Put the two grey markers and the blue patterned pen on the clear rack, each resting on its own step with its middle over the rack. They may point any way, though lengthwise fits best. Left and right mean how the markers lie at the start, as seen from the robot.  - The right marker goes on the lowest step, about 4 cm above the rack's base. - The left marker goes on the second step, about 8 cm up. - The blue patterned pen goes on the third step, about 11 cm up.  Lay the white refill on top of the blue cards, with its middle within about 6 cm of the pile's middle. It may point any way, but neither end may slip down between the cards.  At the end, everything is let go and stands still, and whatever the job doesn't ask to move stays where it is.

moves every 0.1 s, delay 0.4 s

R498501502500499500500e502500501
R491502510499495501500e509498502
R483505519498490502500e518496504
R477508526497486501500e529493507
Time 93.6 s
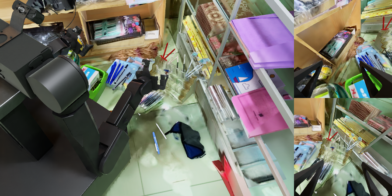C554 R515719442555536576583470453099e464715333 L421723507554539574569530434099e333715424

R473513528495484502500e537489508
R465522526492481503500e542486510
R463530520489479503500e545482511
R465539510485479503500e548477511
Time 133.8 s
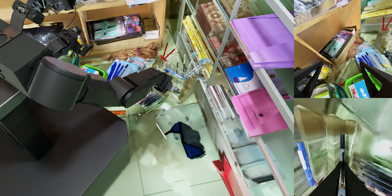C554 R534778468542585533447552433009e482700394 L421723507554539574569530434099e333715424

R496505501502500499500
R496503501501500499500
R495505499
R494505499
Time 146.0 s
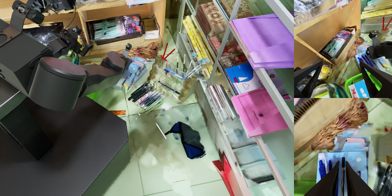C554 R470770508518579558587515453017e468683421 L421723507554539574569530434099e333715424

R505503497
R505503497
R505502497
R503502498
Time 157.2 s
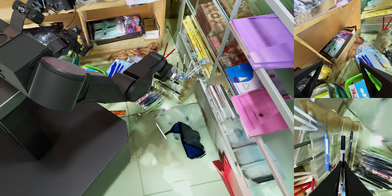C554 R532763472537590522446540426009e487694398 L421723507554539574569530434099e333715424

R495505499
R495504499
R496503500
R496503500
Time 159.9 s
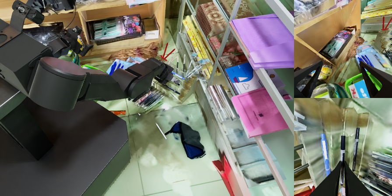C554 R534769476542585532444552435009e487692400 L421723507554539574569530434099e333715424

R502501498
R500502497
R501501498
R501501498
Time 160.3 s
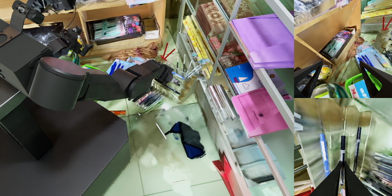C554 R535771477544583534445555436009e487692400 L421723507554539574569530434099e333715424

R501501498
R501501498
R501502498
R500502497
R500502497
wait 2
R501500499
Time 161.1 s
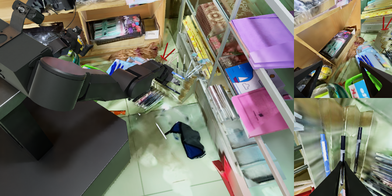C554 R535771477544583534446555437009e487692400 L421723507554539574569530434099e333715424

hold
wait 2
R501500499500500499507
R501501498500500499507
R500502498499500500506
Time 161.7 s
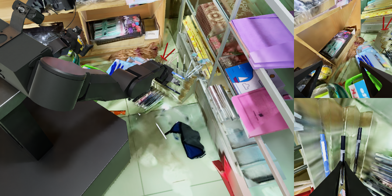C554 R535771477544583534446555436009e487692400 L421723507554539574569530434099e333715424

R500502498
hold
hold
R501494502500500501500
R501487505501501501500
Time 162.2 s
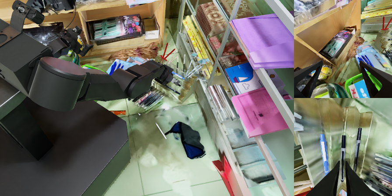C554 R535771477544583534446555436015e487692400 L421723507554539574569530434099e333715424

R502480507500501502500
R501477507499500503500
R497481500497501505500
R496480498495501506500
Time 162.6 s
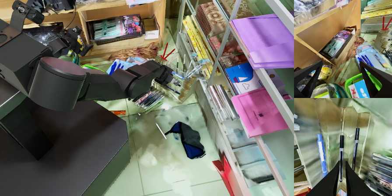C554 R534771476543585531446552434015e487692400 L421723507554539574569530434099e333715424

R497484499498497503500
R498488500501493501500
R498490495501489499500
R498495484499486499500
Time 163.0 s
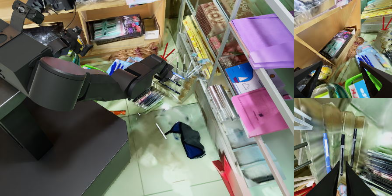C554 R532766474536590523443542429015e487693400 L421723507554539574569530434099e333715424

R501496479498484498500
R502493482498483497500
R502492485498482497500
R501494484498481496500
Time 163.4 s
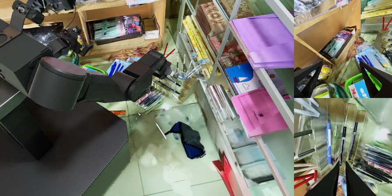C554 R527762475529591529450540423015e487694397 L421723507554539574569530434099e333715424

R503499480498481495500
R503503477497481495500
R502505477497481496500
R501503480498481496500
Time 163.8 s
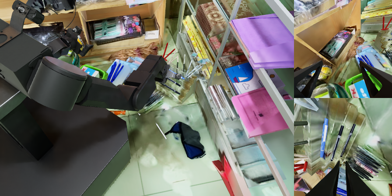C554 R525761468520592532475537411015e493696387 L421723507554539574569530434099e333715424

R501503479498481495500
R500504478497481496500
R499505477496481496500
R500504479497481496500
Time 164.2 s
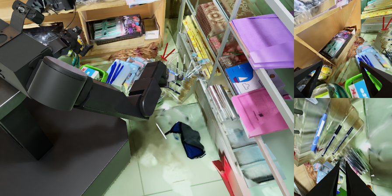C554 R525763461515593533498534406015e500694379 L421723507554539574569530434099e333715424

R498504479497481497500
R498506476497481497500
R498506477497481497500
R499506476496481497500
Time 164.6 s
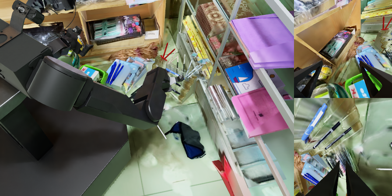C554 R525765454510593534528530409015e507690370 L421723507554539574569530434099e333715424

R498505477496481497500
R499504478497481497500
R499503479497481497500
R500504478497482497500
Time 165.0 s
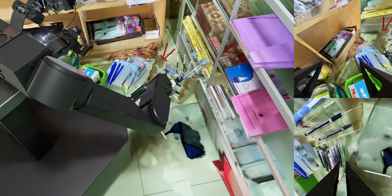C554 R524767446504595532553525419015e511686364 L421723507554539574569530434099e333715424

R499502480497482497500
R500501480497482497500
R501500482498481497500
R502500481498482497500
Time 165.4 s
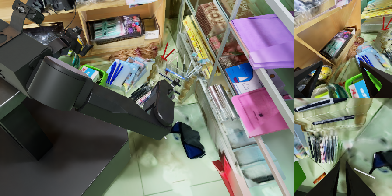C554 R523770439500596529572520434015e514683360 L421723507554539574569530434099e333715424

R502501480497482497500
R502502480497482497500
R503502481497482497500
R504502480497483497500
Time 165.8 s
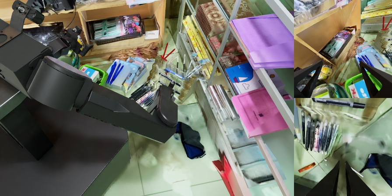C554 R521772432496597525588515455015e517680357 L421723507554539574569530434099e333715424

R505503479497483497500
R507504477496483496500
R507505478497484496500
R506504479498483496500
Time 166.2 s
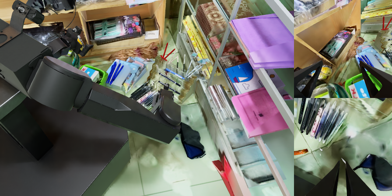C554 R518773425492598520598511485015e520676356 L421723507554539574569530434099e333715424

R506506479498484496516
R506506482499486497516
R507504486499491497510
R507502488499493497517
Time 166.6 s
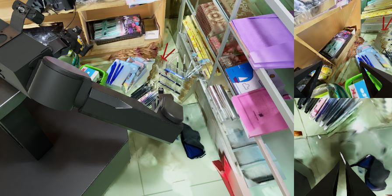C554 R518775419492598516599507509015e521674356 L421723507554539574569530434099e333715424

R507502489500492498516
R506502490500493498509
R507502490500494498500
R506502491500494498506
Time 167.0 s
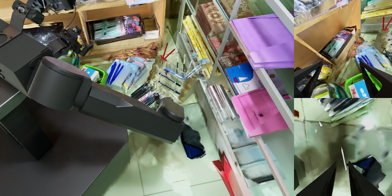C554 R517778413493599513595503530036e521673356 L421723507554539574569530434099e333715424

R507502490500494498506
R507501492500496498500
R508499493
R507498496
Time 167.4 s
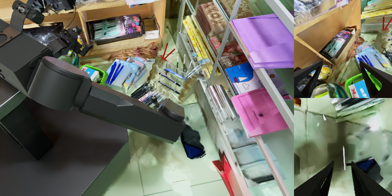C554 R517780411492599514592502540045e522672356 L421723507554539574569530434099e333715424

R506498496
R505498497
R505498497
R505498497
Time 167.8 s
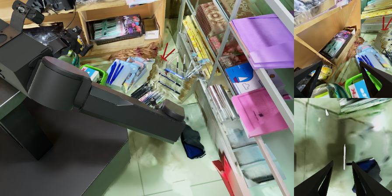C554 R517781409493599513589501545049e522672356 L421723507554539574569530434099e333715424

R505498497
R505498497
R504498498
R502498499
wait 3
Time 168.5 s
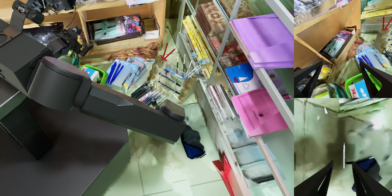C554 R518780409493599513590500545049e522672355 L421723507554539574569530434099e333715424

hold
R501509499
R502517499500499500500
R503523498498498500500
R498523499
R498520500
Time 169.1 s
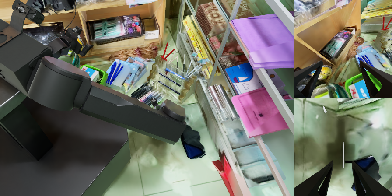C554 R519780409493599514590500544049e522672356 L421723507554539574569530434099e333715424

R498517497
R496515495
R494514496499499501500
R493514497
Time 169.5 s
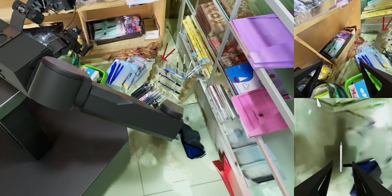C554 R521786409494599514589499546049e520675360 L421723507554539574569530434099e333715424

R493512498
R492512497
R492512498
R492510497
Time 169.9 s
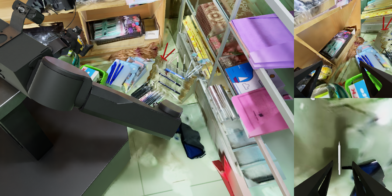C554 R522789409494599514589499546049e519676362 L421723507554539574569530434099e333715424

R493508498
R493506498
R493506498
R492505499
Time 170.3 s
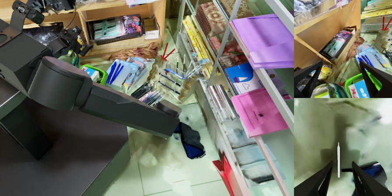C554 R522792409494599514589499546049e518678363 L421723507554539574569530434099e333715424

R492505499
R492506499
R492506499
R492505499
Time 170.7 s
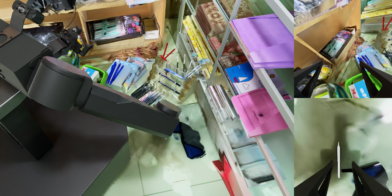C554 R522792408494599514589499546049e517678364 L421723507554539574569530434099e333715424

R492505499
R492505499
R492505499
R492505499
R492505499
R493504499
R496503499
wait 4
R499502499
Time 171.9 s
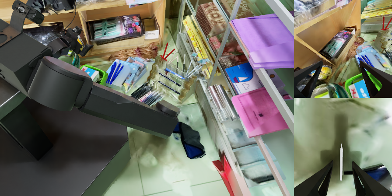C554 R520793408493599513588500547049e517679364 L421723507554539574569530434099e333715424

R500503499
R500503499
R500502500
R500500500
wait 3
R500500500500500500460
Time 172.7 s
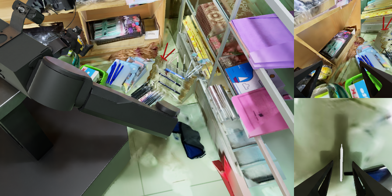C554 R520794408493599513588500547049e516679365 L421723507554539574569530434099e333715424

R500500500500500500460
R500500500500500500465
R500500500500500500485
hold
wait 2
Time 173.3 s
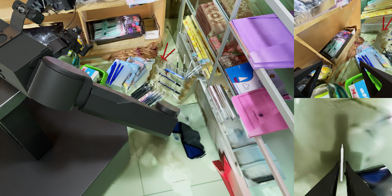C554 R520794408493599513588500547004e517679365 L421723507554539574569530434099e333715424

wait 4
R500495500
R500490500
R498480505501502500497
R497471510503504500497
R491463523505506500497
R485459534506508500497
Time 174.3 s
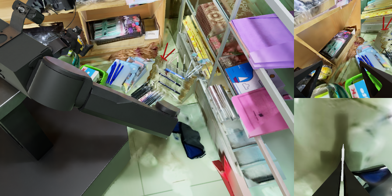C554 R519794407493599511588501548004e517679363 L421723507554539574569530434099e333715424

R477454546508510501497
R474452551509512501497
R473453552509512500497
R472456551508512500497
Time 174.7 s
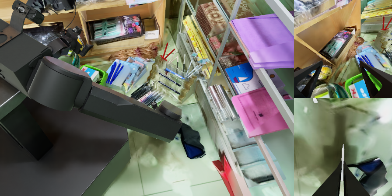C554 R518786409497599511592499540004e520676359 L421723507554539574569530434099e333715424

R471468549508510501497
R469477548508507502497
R474483541506507501497
R479488538506508500497
